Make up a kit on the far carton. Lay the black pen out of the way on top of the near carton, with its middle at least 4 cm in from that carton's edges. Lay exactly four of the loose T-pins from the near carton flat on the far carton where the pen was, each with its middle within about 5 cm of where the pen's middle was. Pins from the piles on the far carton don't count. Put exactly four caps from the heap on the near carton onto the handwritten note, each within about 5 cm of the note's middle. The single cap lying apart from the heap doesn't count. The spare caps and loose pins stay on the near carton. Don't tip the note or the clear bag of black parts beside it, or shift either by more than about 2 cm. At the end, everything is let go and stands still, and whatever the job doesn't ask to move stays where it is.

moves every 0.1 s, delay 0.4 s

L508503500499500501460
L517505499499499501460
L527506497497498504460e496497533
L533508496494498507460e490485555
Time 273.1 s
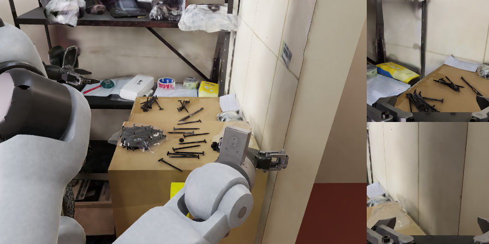C529 R543602405544525586589501454102e446612284 L424606521584527547550497413102e303610423

L536507494494498509472
L535509495494497510484
L536510494493498510500e505458591
L534510496493497510500e522466585
L532510500494496511500
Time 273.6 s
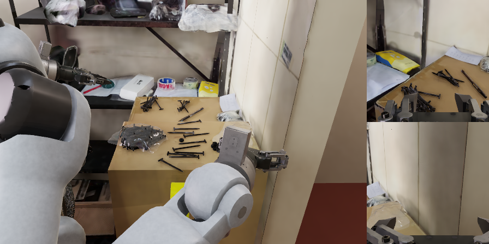C529 R543602405544525586589501454102e446612284 L435610522579537549554495416044e303607438

L533510500494496510500
L534511500494497510500e554493555
L534512499493497510500e557493548
L532511503494495510500
L535511501493495509500
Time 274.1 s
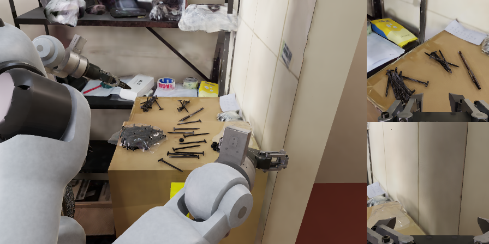C529 R543602405544525586589501454102e446612284 L452615519567557547561494421034e313593478

L522507501496498505500e536493519
L520507504496497506500e535491516
L525513502494496509500
L534512500493496509500
L531515502492495510500e553480516
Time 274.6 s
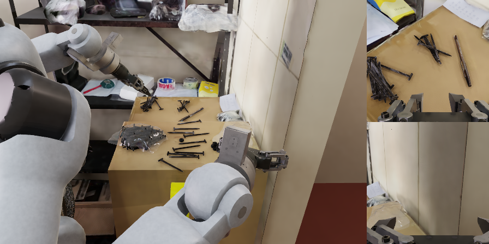C529 R543602405544525586589501454102e446612284 L470621518553573543567495426034e346594499

L532515503492495510500e548462520
L527514507495495509500
L516510505497496506500
L512510503498497503500e517481505
L513508503499498502500e514481505
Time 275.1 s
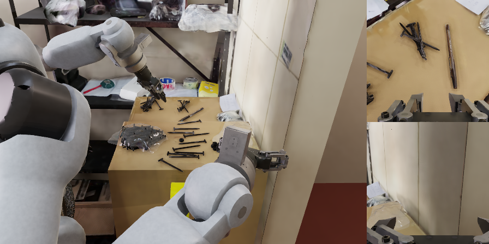C529 R543602405544525586589501454102e446612284 L483627516539585536572497431034e367589504

L513508501
L511507501499500501500
L509506501e510485503
L507504501500499501500e508479505
L505503503
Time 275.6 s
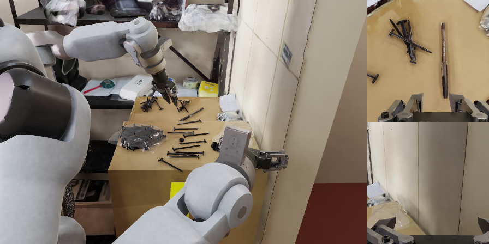C529 R543602405544525586589501454102e446612284 L492632517531589534575499434034e380578508

L506504501499499501500
L507504500e508484502
L506503501e507478503
L502501504
L500501502
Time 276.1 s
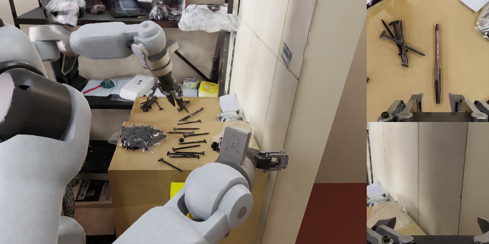C529 R543602405544525586589501454102e446612284 L496635517529590533576499435034e385573509

hold
hold
hold
hold
L504504504500500501485
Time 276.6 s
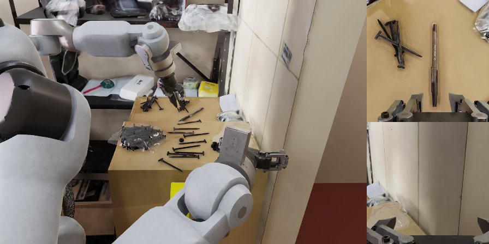C529 R543602405544525586589501454102e446612284 L498636517529590532576499435034e387568510

L508507509500500501485
L512511515500500500489e511488499
L514514520e513486499
L515516524
L517520525
L510515516
L502513510e508494498
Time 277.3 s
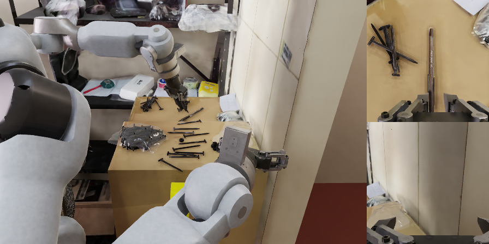C529 R543602405544525586589501454102e446612284 L503639521529590531575499434020e390566509

L503513507e507492499
L502511506
L501508504
L501506502
L500507501e504493500
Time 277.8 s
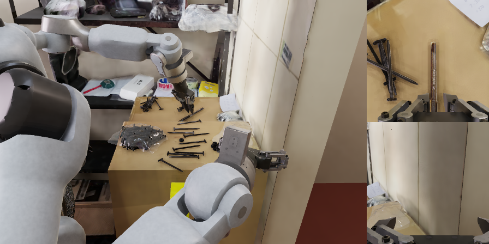C529 R543602405544525586589501454102e446612284 L509647528529590532576499435020e396565508

L499505501500500501481e503492500
L499500502501500501481
L499501500500500500489
L500501500500500500492
L499501500500500500492
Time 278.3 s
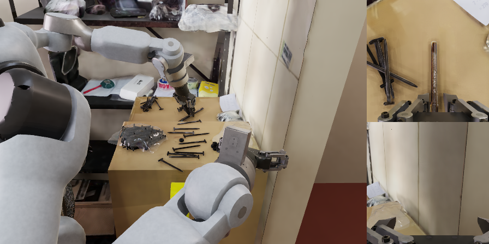C529 R543602405544525586589501454102e446612284 L510650529528590532576499435016e398563507

L499501500500500500492
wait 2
L499494500
L500488500
L501473500
L502462500
L503459500e499476502
L502462499e499477501
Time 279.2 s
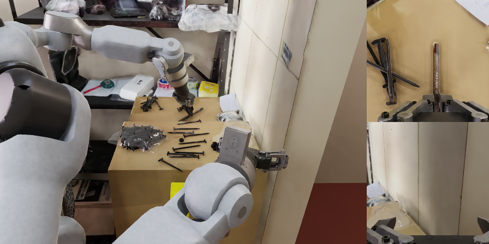C529 R543602405544525586589501454102e446612284 L509649530528591532576500435008e398562507

L500479501
L501493501
hold
hold
L497497492
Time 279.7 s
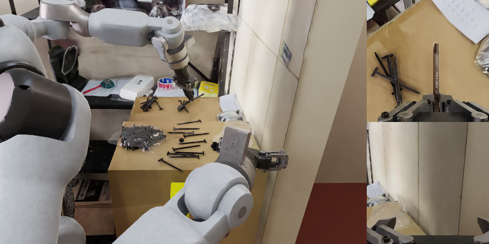C529 R543602405544525586589501454102e446612284 L509632530528590532576500435008e397554508

L493493486
L491488478500503500492
L489485473500505500492
L488485469500507499492
L488486469500508499492
L487488469500508500492e485487503
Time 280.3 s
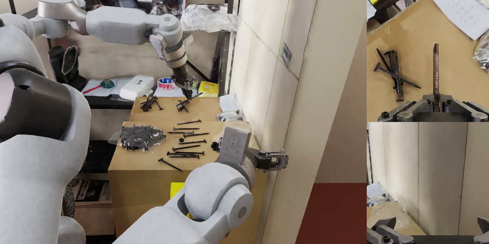C529 R543602405544525586589501454102e446612284 L507631526527591532576500435008e395552509

L487489468500508500492e486486502
L486492468501509500492
L485494468500509500492
L485495468500509500492
L485495468500508499492
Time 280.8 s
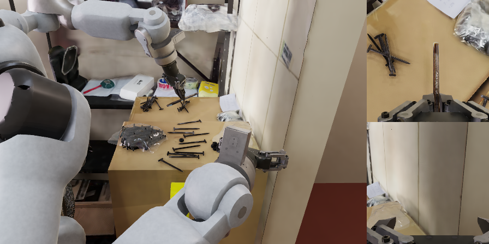C529 R543602405544525586589501454102e446612284 L500624510532591528567500426008e387548511

L486496467500508499492
L486497468500509500492e491489500
L486497468500509500492e492487500
L484498469501508500492
L484499468500508500492
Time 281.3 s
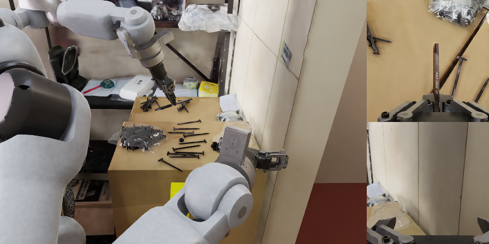C529 R543602405544525586589501454102e446612284 L492623496535591524557500418008e381546512

L485498468500508500492
L484498468500509500492
L484498466500509499492
L490498479500506499492e497489499
L490498478500506500492e499487498
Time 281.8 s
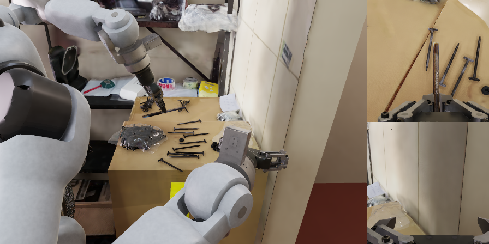C529 R543602405544525586589501454102e446612284 L485622481538591519544500410008e377543512

L487498473501507500492
L485499467500508500492
L485498468500509500492
L485498468500508500492
L486498470500508500492
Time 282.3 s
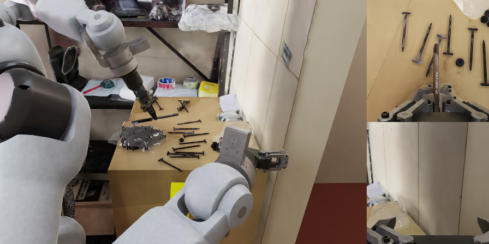C529 R543602405544525586589501454102e446612284 L478621468540590514533500406008e375540512

L491498481500505500492
L493498485500503499492e504489498
L494498484e506488497
L493499485
L494500488500502500492
